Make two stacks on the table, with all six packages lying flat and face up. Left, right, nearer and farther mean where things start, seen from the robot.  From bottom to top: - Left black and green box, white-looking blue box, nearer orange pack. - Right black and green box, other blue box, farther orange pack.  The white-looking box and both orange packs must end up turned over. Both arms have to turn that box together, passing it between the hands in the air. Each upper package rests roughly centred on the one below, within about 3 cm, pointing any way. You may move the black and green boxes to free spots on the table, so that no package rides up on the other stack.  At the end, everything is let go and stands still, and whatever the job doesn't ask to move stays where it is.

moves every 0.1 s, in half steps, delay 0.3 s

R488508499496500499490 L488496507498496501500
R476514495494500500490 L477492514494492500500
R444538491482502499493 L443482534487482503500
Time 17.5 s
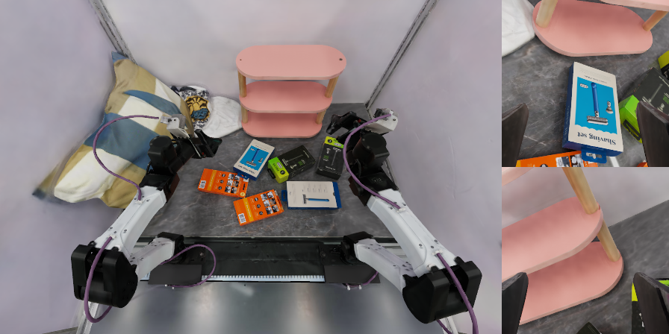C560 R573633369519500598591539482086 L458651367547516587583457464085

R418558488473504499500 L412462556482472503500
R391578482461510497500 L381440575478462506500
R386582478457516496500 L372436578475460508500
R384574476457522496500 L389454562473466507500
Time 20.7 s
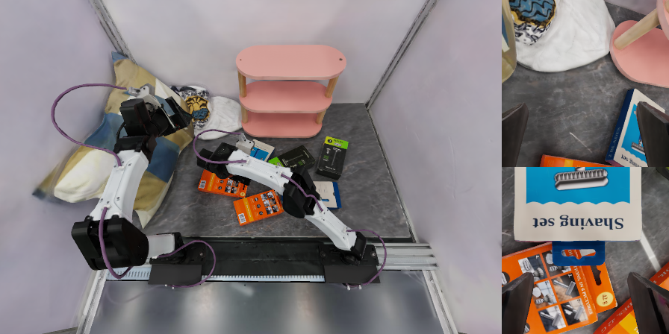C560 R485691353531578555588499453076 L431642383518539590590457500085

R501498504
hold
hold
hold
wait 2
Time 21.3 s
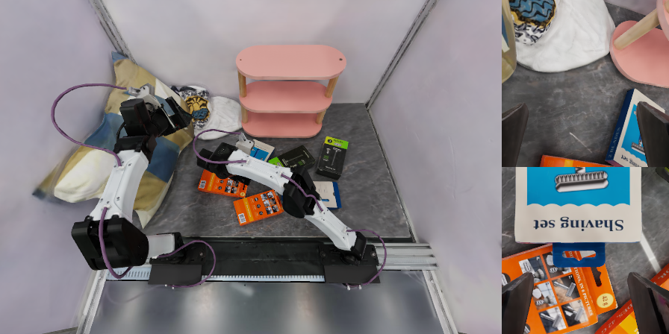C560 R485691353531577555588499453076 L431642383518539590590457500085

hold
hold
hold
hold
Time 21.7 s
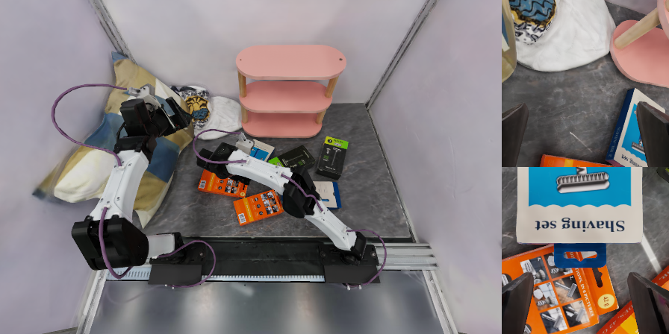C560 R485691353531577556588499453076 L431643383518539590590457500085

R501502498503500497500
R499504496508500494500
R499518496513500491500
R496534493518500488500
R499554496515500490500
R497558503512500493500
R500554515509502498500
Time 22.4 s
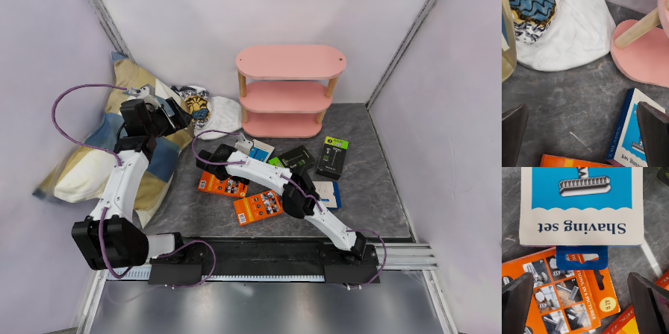C560 R485691353532574559588499453076 L431643383518539590590457500085

R500540523508502502500
R505528528505502504500
R508518531
R510510532
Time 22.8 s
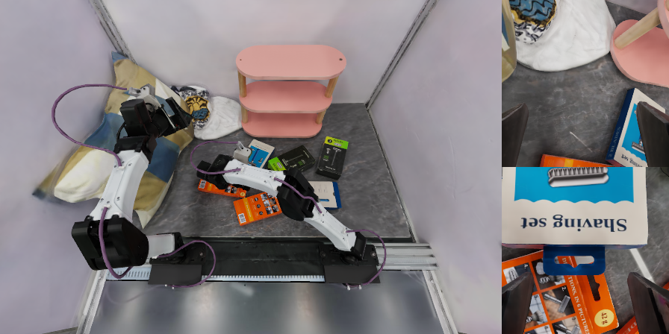C560 R485699352535570562589497454076 L431643383518539590590457500085

R510504532
R507502521
R503500511
R505500505501498498460
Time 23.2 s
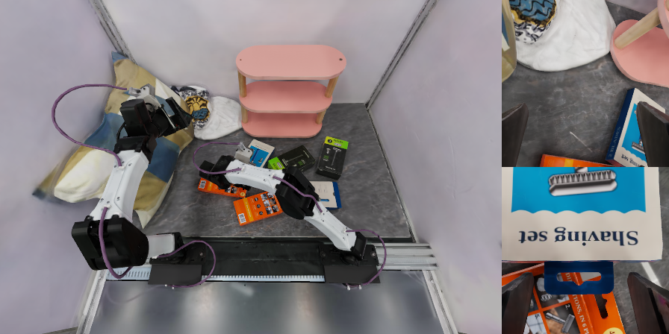C560 R486702355535569563588499452076 L431643383518539590590457500085

R505500505499498498460
R508500502497498497460
R508500500497498497460
R508498500497500497460
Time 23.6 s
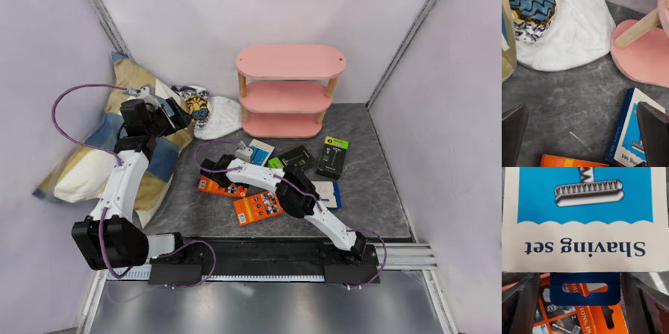C560 R486703357534569564588501453057 L431643383518539590590457500085

R506496500497500497460
R507484498 L512504495498504501500
R505472497 L525508491497508503500
R505446495 L560524477491516510460
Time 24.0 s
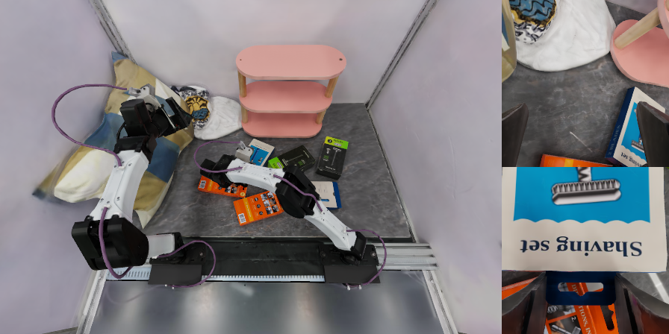C560 R486703357534569564588500453049 L431643383518539590590457500085

R504420495 L593540464487526515460
R516402496499496502490 L626560450483536524460
R535396495501494502490 L639574441479540530460
R583406494502486501490 L639586439478542535460
R615400499505480505490 L636592438479542538473
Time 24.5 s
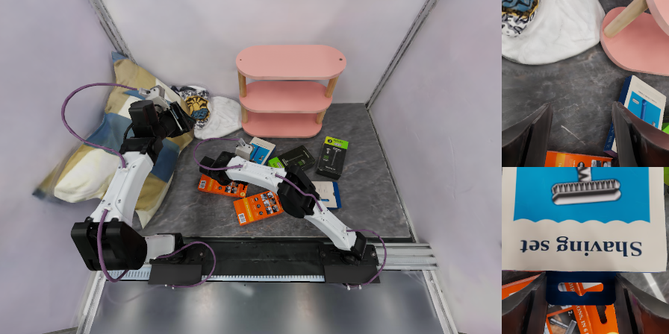C560 R486697357535569564588498453049 L441645380525541588591459493045

R642406506510474509490 L630602443482540543500
R640414520516470517490 L627616446481540545500
R628438525517464519490 L627626448483540547500
R619456527517460519490 L624624450487542548500
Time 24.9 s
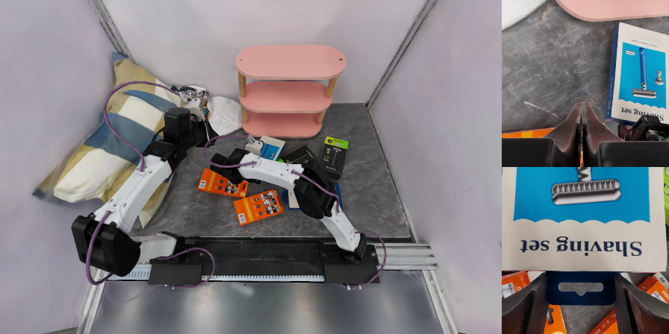C560 R503690354537569563590489459049 L466652370541549577591470471000

R614466530518456517490 L624618451491542547500
R613468534518454517490 L624610456497544547500
R611466535520452516490 L631598464503544542500
R610466537522450517490 L637584470510546538500
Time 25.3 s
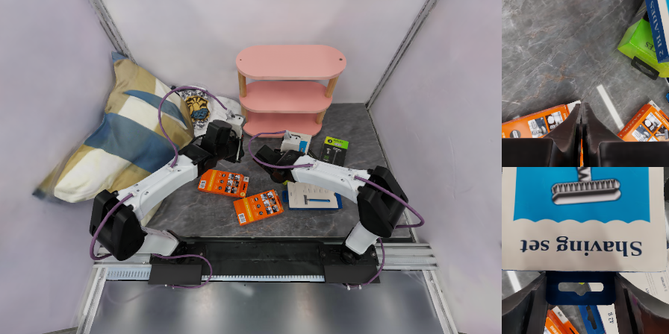C560 R533685353529569567595490469049 L489669360546564562586485451000

R608472538523446515490 L633576477511544534500
R610476539523444513490 L627574477514544531500
R596482541526440511490 L601560487513536527500
R586488543528438510490 L579550493513528520500
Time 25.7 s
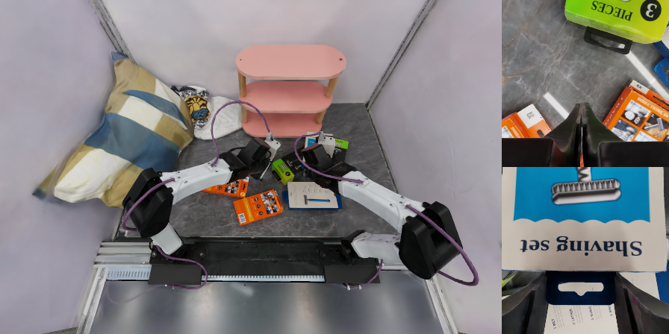C560 R561686352519569570598494480049 L509687351545576547572500431000

R550496545529440508490 L547524503509516513500
R528506541528446506490 L528508512509508507500
R493512540524456503490 L517498515507504504500
R476516535520464503490 L513498514505502504500
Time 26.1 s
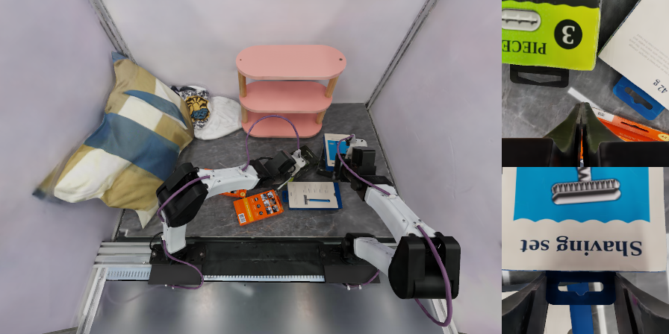C560 R585690352508569572600499490049 L523698346544580541558510419000

R467508528515472504490 L513498512
R466500524513476506490 L514500510
R469494521510480507490 L509504507
R470492519510482507490 L502508501
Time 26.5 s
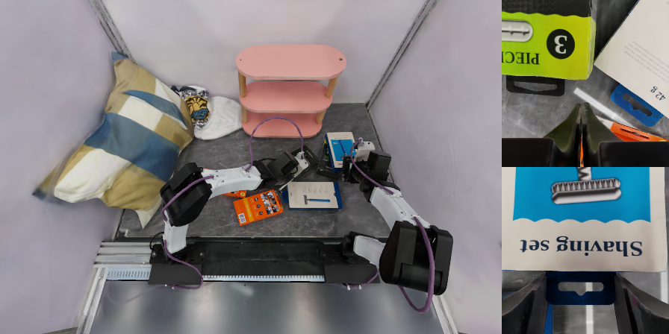C560 R591694354500565576600498501049 L525698346544580542556513418000

R470492519510482509490 L497508497
R470490517510484509490 L497504495
R473490515508484508490 L497500495
R480488513509488507490 L499500498
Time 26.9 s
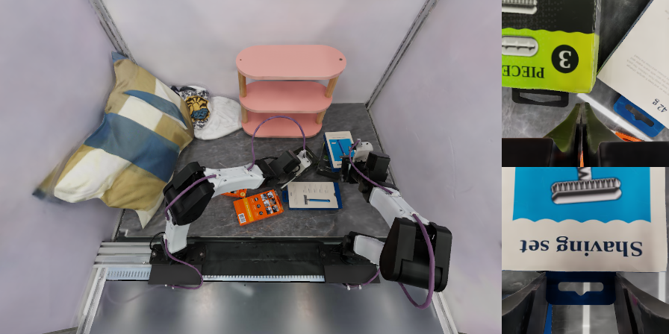C560 R591695355499564577600497504049 L526698348543579543556514418000

R486486513507492504490
R492488512508496502490
R499488512506500500490
R504488509507502498490
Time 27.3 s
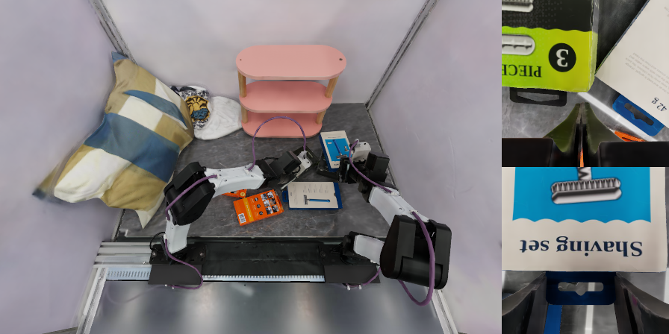C560 R588695355492563577600501510049 L526698347543579543555515418000

R506490508
R505494504
R506496502
R504498501
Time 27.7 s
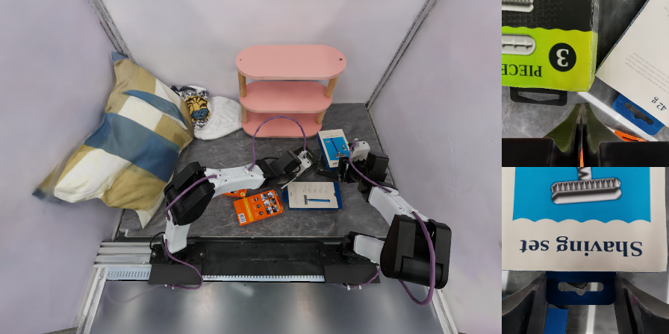C560 R586694356489561579599501512049 L526698347543580543555515418000

R504498499
R504500499
R504500499
hold
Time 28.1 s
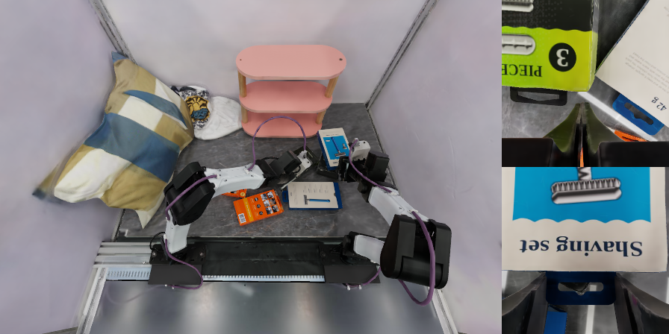C560 R587694357490560579599501512049 L526698347543580543555515418000

hold
hold
hold
hold
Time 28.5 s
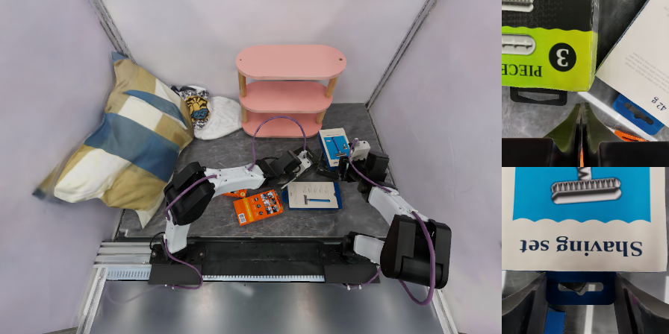C560 R587694357491560579599500511049 L526698347543580543555515418000

hold
R499500498 L499500487495506503500
R499502498499498502490 L501502475490512506500
R497508497498496501490 L504502443477528516500
R497510497 L508500413464542523500
R495510495499494502490 L508502390456552529500
R496510493499494502490 L498510373451556534500
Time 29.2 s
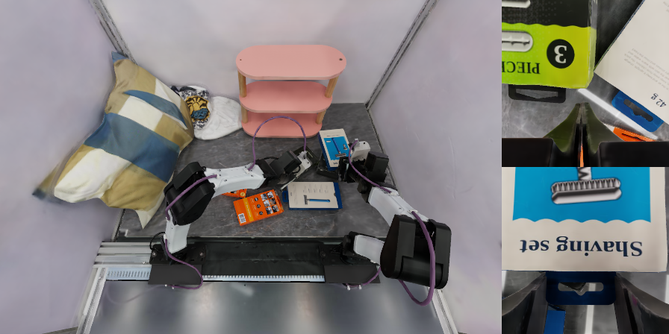C560 R587694356491561579599500511049 L526698346542581541554514417000

R499500483500494500523 L485516390456548531500
R498488477500494500523 L477516412463536527500
R509464469502496501522 L474512443476522520500
R517456461500500500500 L479506463484514512500
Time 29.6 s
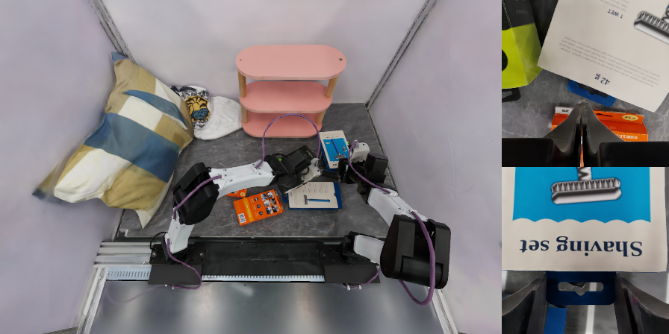C560 R587696356491561578599501511049 L530697335540590519534504406000

R536448468498506501514 L488502476490510506500
R548436484498512501514 L493500479493508504500
R555432503498512501510 L495500482493506502500
R551438512500512500500 L496498484493504502500
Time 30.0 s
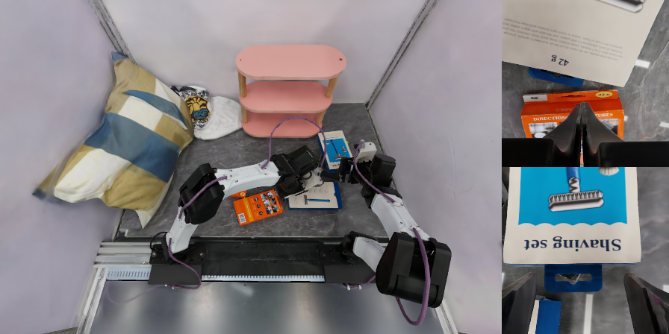C560 R589688354493555583600499509072 L528698329533594505525497403000

R528468504496506501500 L497500487496504501500
R509498496491500504500 L500498492
R500514492488498505500 L501498496
R500514494488498505500
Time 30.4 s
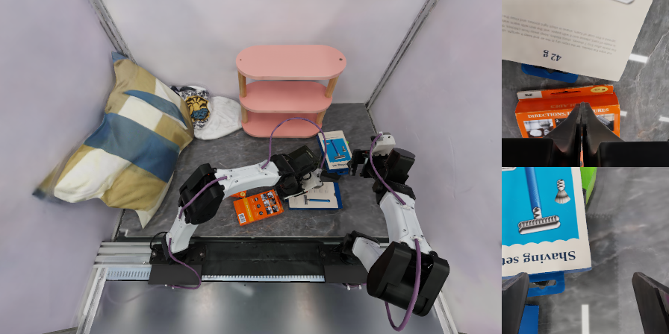C560 R598675355502550587600497500084 L527698327532595503523495403000

R500512494488498505500
R499512496489496503500
R499510496491498504500
R499506498496498501500
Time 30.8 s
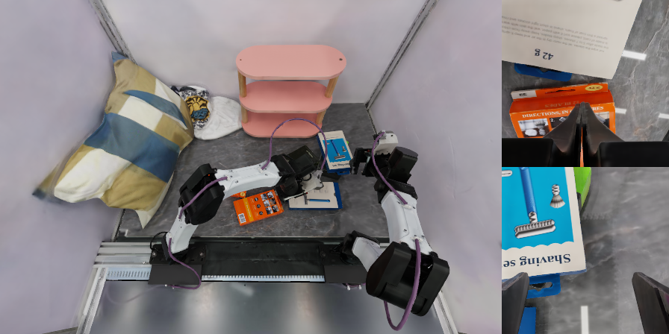C560 R599675355502550587600497499084 L527698326532595501522494403000

hold
hold
hold
hold
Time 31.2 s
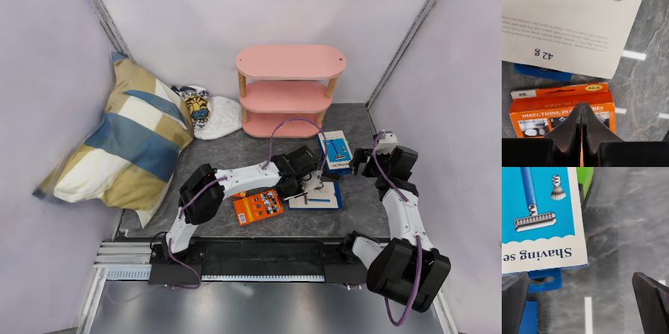C560 R599676354501554584600499500084 L527698326532595501522494403000

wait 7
L500506500
L500512500
L500528500
L500544500
L501552498499502502500
L500560494
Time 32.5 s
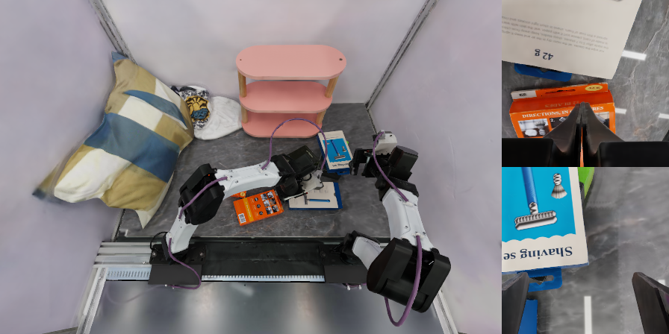C560 R599676354500554584600499500084 L528698326532595501522494403000

L511552491
L522542488
L540530484
L560516486
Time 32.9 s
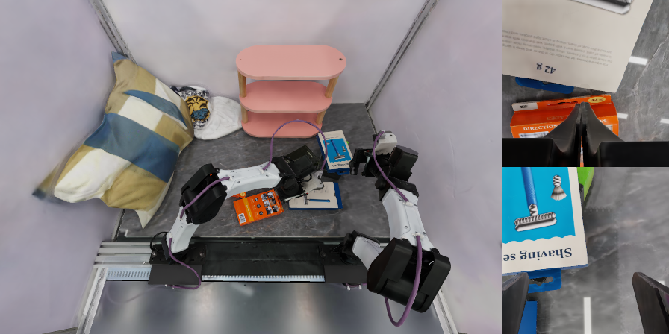C560 R599676355501553585600499500084 L529702327533594502521495402000

L566506487
L558508485
L531510486498496506500
L511512489498494508500
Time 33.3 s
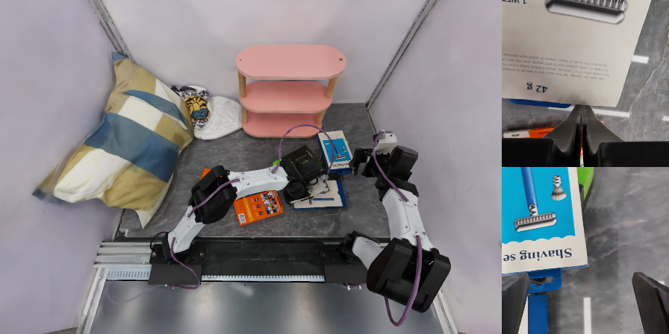C560 R599676355501553585600499500084 L536705326533594501519495402000

L485504494498494508500
L471496500498494506500
L459484507501496498500
L446470514503498490500
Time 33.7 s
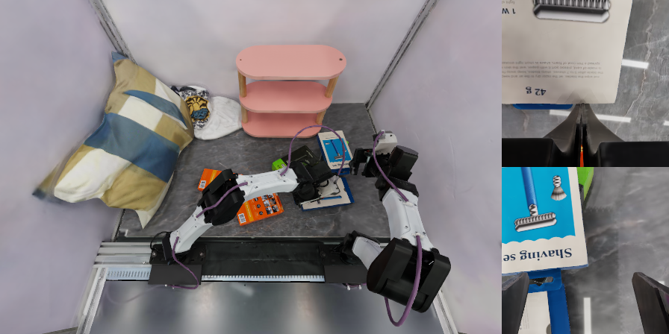C560 R599676355501553585600499500084 L543704324534594501518495402000

L449456525509504467540
L468436549518506445540
L488438557521508433540
L509450558523510434539
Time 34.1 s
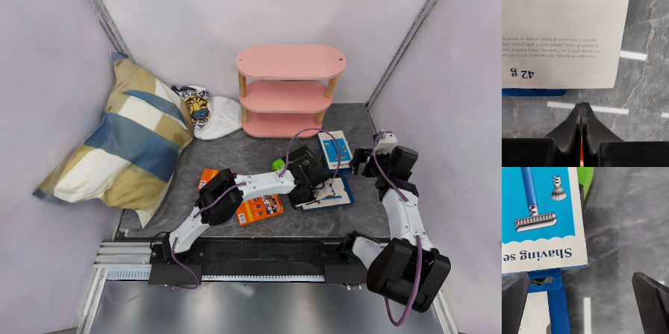C560 R599676355501553585600499500084 L537706322531595500518494402003

L524466540518510449536
L525478522512510466523
L521480512508506477500
L512480508504504485500
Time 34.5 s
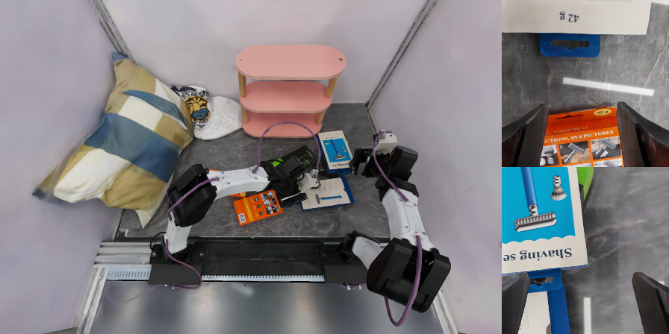C560 R599676355501553585600499500084 L531700329552585505516497401065

L505486504503502488500
L499490502502502492500
L498490501502500494500
L499486504
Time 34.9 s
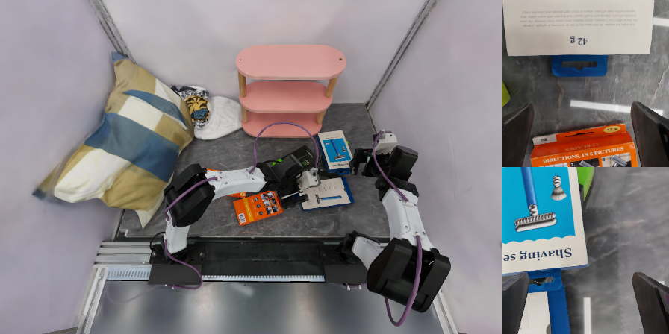C560 R599676355501553585600499500084 L534699331560580507513499401077

L498488506
L499496504
L498504501
L497508497
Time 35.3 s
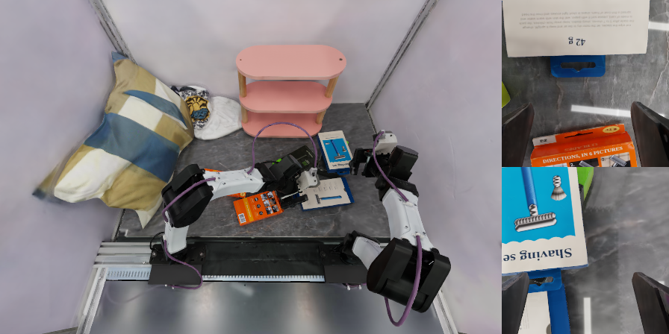C560 R599676355501553585600499500084 L534698331562578507512499401077

L497508497
L497508497
L499506498
L499506498
L499506498
L499506498
L499506498
L499506498
L499506498
L499504498
L498504499
L498504499
L498504499
R488494499498500501483 L500510500
R473488499495502503483 L502516499
R438470497488508507487 L508534500
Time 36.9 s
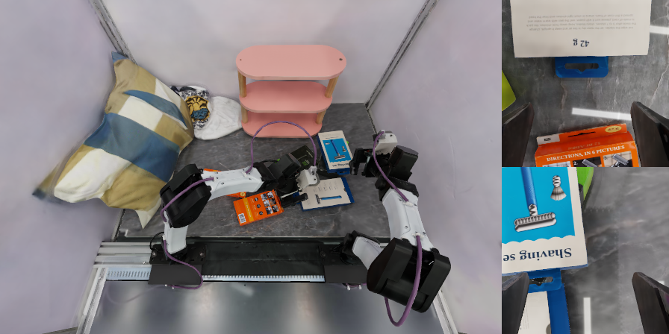C560 R599676355501553585600498500084 L534697331563577507513499401077

R407454497483514510500 L514552502
R379434495476524512500 L519564505
R370432489469534514500 L523566506
R370438480462544516500 L529548508
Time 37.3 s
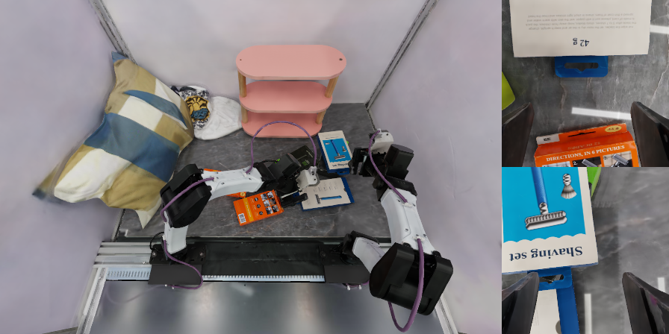C560 R593674355500555583600499501068 L534698331563578507513499401077

R378454476454550514500 L537528510504498495500
R385466472451552513500 L543514510504498493500
R390468469452552509500 L549504512507498491500
R411474469457550505500 L549502512507498491500
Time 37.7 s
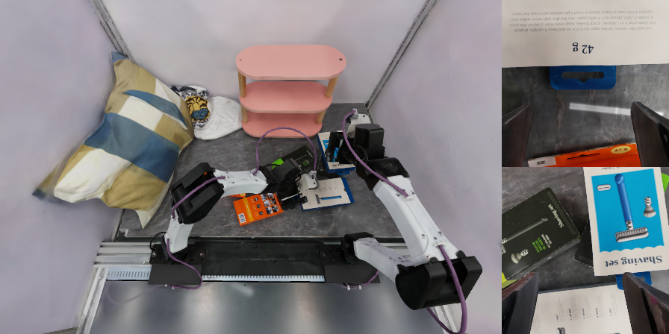C560 R567658357497561579600506499068 L535707332560580506513498401077

R430478468462544502500 L543510510504498493500
R469496469470536496500 L533514507504498495500
R498508470477528494500 L525520507
R516516473484522491500 L520520503501498498460
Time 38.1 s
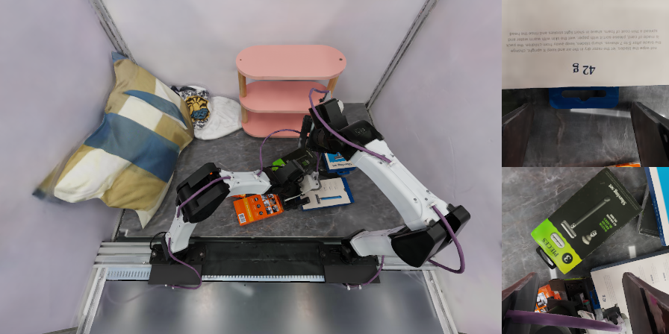C560 R544648357501574567598513484068 L538709332561579507512499401077

R518514480488514490500 L516520502501498498460
R513512489493510490500 L515520500500498500460
R510510494494506490500 L511520499500498500460
R509510496494506490500 L511516499500498500460
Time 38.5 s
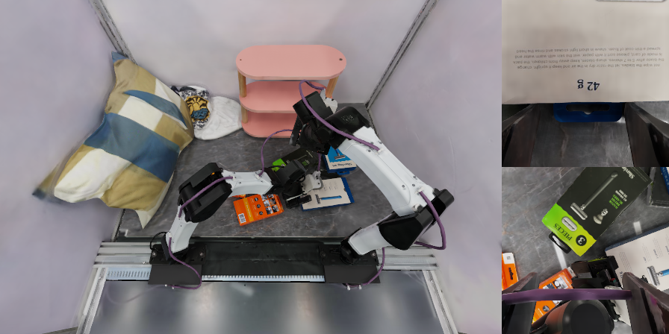C560 R540647354507580560595513472068 L540709333563577508513500401059

R509510498494504490500 L511512499499498502460
R507508498496504493500 L507494498
R507506498497502495500 L505478497
R505502497 L501448496498498499490
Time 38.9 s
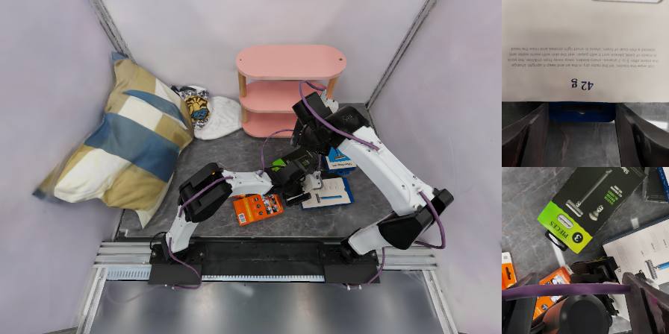C560 R540647354509581558595511470068 L541709333563577508513500401050

L497420497
L479394488491492489490
L460370479481484478490
L440360471466472457490
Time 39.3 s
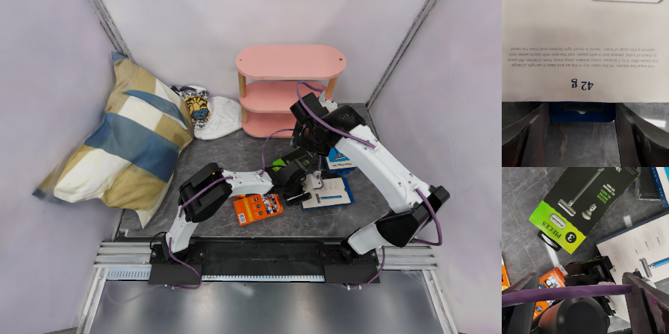C560 R541648353512581557595508469068 L541709333562578507513499401050

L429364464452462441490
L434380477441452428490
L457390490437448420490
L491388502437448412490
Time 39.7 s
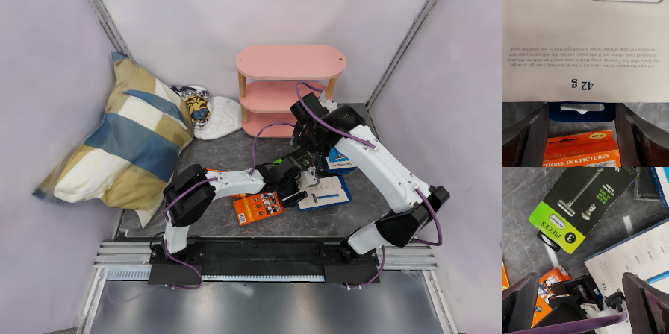C560 R541648353512581557595508469068 L532699327564577504521487403050

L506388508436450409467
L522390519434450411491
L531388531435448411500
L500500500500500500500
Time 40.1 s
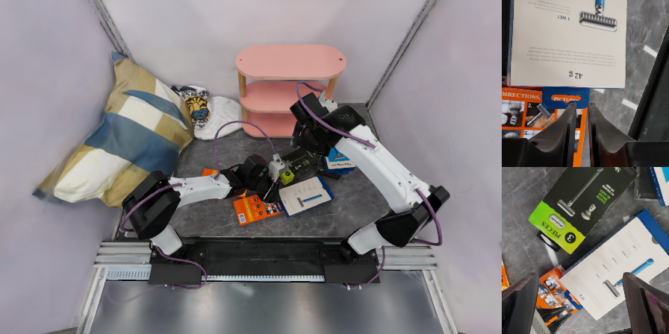C560 R541648353512581557595508469068 L520691325582557505539451422007

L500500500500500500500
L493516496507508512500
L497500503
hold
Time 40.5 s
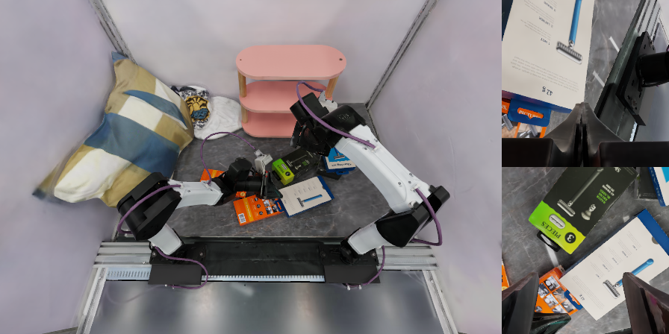C560 R541648353512581557595508469068 L521686326591539512539426445000

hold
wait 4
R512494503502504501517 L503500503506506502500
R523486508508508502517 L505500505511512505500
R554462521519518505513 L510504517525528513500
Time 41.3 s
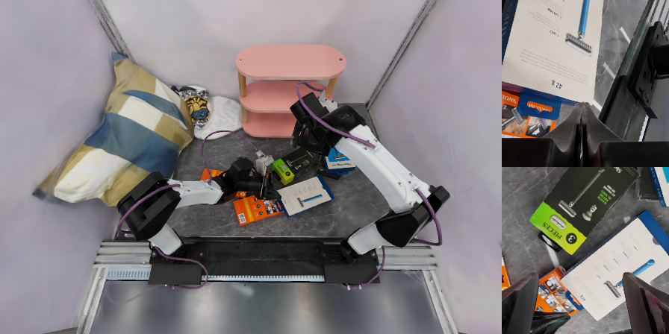C560 R541648354512581557595508469068 L521687326590542511540428443000

R582442535528528510500 L517504530538544519500
R602424545537536510500 L520506541553562525500
R606418550541538509500 L515514544562572532500
R581436543534530505500 L505526541566580539500
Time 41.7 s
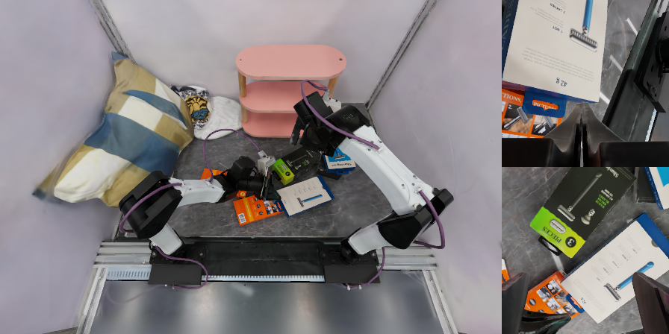C560 R545646355513579559593511465084 L521688327589545507539432437000

R558456537524522503500 L500534535567584544500
R530478527515512500500 L495538532566586545500
R514490518507506498500 L492540527566588547500
R506494514 L487540525564582547500
